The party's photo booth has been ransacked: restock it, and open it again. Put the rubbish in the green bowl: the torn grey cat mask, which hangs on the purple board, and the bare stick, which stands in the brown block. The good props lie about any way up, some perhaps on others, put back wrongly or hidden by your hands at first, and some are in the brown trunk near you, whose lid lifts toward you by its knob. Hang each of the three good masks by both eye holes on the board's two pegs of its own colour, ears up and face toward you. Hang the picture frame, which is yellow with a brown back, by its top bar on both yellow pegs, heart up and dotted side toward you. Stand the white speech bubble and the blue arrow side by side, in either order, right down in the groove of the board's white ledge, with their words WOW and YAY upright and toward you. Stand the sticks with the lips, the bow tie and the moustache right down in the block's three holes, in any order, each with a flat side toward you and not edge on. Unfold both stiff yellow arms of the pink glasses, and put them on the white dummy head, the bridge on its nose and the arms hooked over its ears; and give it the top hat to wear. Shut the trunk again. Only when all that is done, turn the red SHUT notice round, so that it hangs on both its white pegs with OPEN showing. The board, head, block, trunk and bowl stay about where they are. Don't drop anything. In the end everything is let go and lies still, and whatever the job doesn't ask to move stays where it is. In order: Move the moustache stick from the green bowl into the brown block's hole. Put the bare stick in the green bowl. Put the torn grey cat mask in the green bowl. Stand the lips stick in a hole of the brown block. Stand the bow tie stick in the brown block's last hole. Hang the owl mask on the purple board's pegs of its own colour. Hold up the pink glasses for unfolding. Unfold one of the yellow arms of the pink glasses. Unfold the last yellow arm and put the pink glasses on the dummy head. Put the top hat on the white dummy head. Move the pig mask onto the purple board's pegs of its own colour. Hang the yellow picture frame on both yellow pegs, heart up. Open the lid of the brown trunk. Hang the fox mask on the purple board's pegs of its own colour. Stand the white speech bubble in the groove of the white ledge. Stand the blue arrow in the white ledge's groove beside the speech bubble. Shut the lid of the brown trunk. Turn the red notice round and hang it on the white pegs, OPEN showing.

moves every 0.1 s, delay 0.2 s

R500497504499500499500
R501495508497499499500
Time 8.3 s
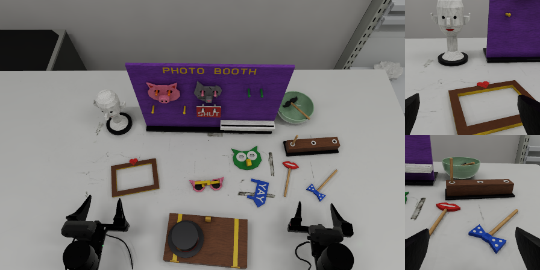C561 R583710309512518598599494488088 L427702311505511599600499495088

R501484522494498497476
R502469533493497495476
R503459549492495492460
R504460557488494491468
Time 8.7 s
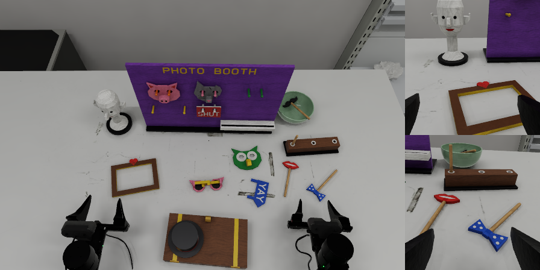C561 R584711313512529595599491490072 L427702311505511599600499495088

R504469563485492491468
R504477565482491491484
R503488566480490491493
R503492567479489491500
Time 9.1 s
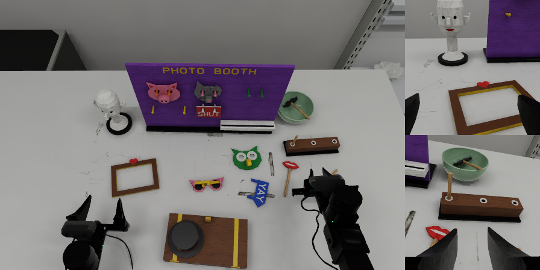C561 R586699334508544589598481500026 L427702311505511599600499495088

R504497565479489492500
R504500564478489492500
R503509560478489493500
R502516557479489495500
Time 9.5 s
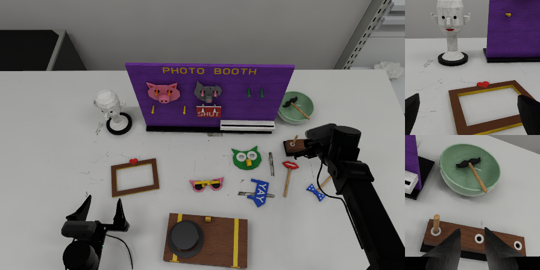C561 R588696361504565576594473519023 L427702311505511599600499495088

R501522546482490497500
R501524538484491498500
R501517525488493498500
R499512514492495499500
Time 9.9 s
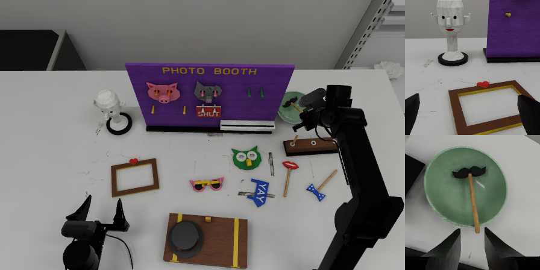C561 R589702383500581559589473536023 L427702311505511599600499495088

R498506504495497500500
R498502502
R498502501
R498502502
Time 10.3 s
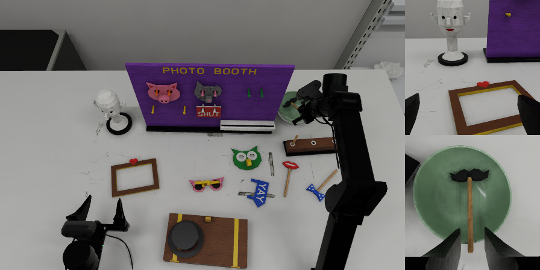C561 R590705388499586552587475543023 L427702311505511599600499495088

R498503502
R498502502
R499502501
hold
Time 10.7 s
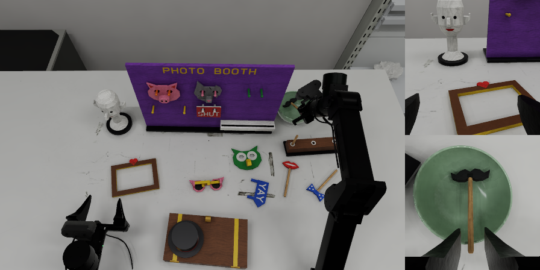C561 R590705388498586551587476543023 L427702311505511599600499495088

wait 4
R499503502
R499507504
R499511507
R498512509500500500500
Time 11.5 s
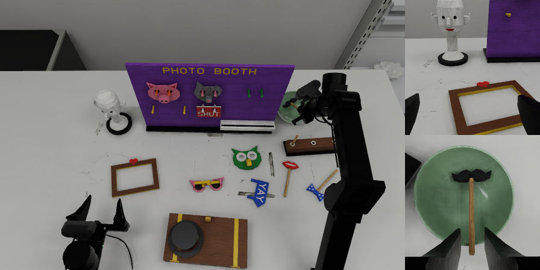C561 R589706388498586551587476544023 L427702311505511599600499495088

R498511508
R498509507
R498507506
R498506506
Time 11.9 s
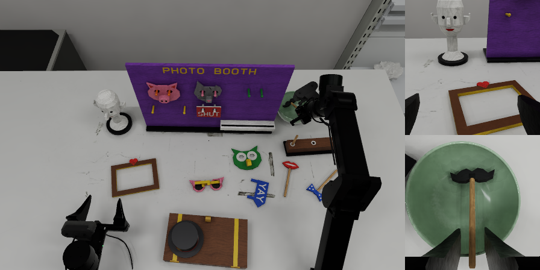C561 R590711391498587550587477544023 L427702311505511599600499495088

R498506505
R497505504
R497504504
R498505504
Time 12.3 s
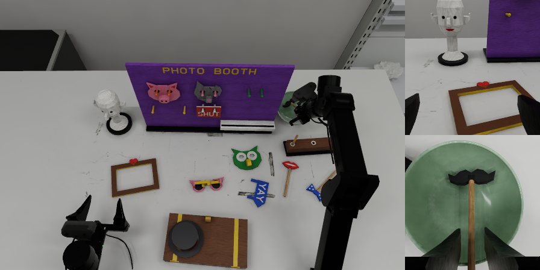C561 R590713392498587550587477544023 L427702311505511599600499495088

R498504503
R498501502
R498499502500500499477
R498499501500500499477
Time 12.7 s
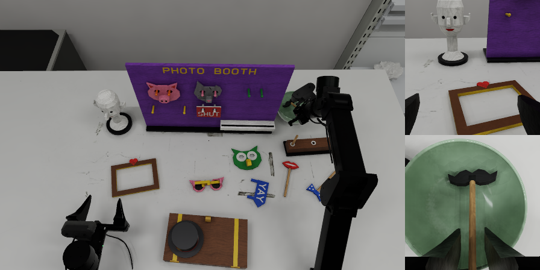C561 R589715393498587550587477544023 L427702311505511599600499495088

R498500500500500499490
R499501499500500499495
R499500499500500500495
R500500499499500500495
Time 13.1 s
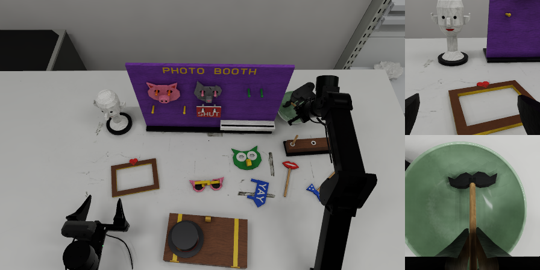C561 R589715393498586550587477544006 L427702311505511599600499495088

hold
hold
hold
hold
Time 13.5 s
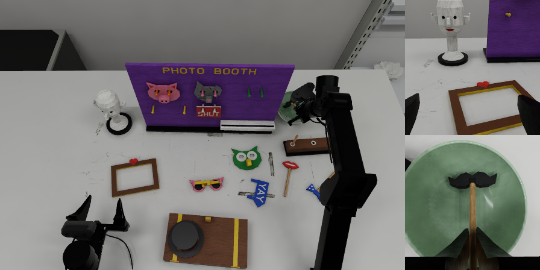C561 R589715393498587550587477544006 L427702311505511599600499495088

hold
hold
hold
hold
R500498500501500500494
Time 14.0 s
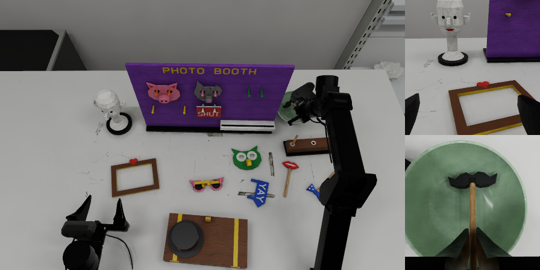C561 R589715393498587550587477544006 L427702311505511599600499495088

R499496500
R499490498504500500494
R500484496506500499494
R500475495509500499494
R500470494511500499494
R501466487512500499494
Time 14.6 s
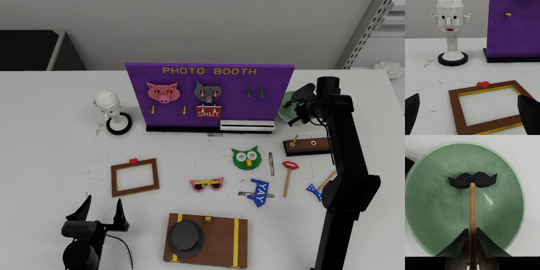C561 R589712391498585553587475543006 L427702311505511599600499495088

R503462482513500499494
R508465476512500500494
R512472471510500502494
R518488465506499504494
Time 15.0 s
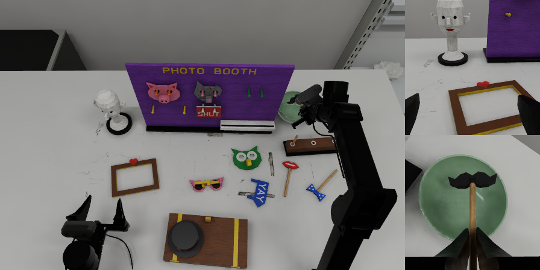C561 R589701385499578563586469540006 L427702311505511599600499495088

R521499462504498506494
R524508460502498507494
R523511460502497508494
R523512460502497508494
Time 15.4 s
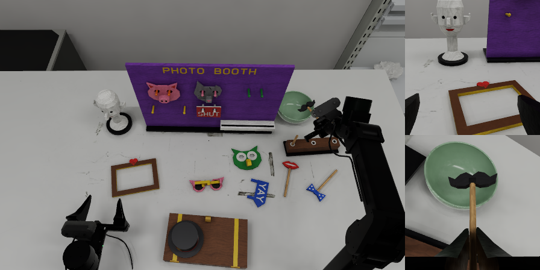C561 R596698371495574567588472538006 L427702311505511599600499495088

R523512459502496508494
R522512459501496508494
R522513458501496508494
R521514457501496509494
